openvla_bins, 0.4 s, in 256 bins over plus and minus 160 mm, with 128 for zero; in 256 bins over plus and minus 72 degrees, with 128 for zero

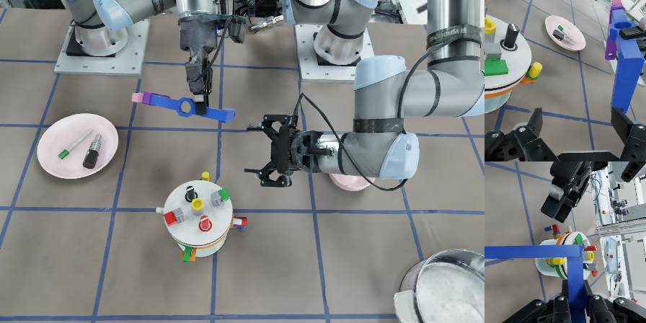R -81 -109 712, 4 99 16, -12 16 -98, 19. L 13 -24 744, -79 -5 62, 5 -100 -2, 82. Camera 801, 5 -50 -86

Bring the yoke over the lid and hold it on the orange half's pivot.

128 128 128 128 128 128 0 127 112 125 133 130 134 237
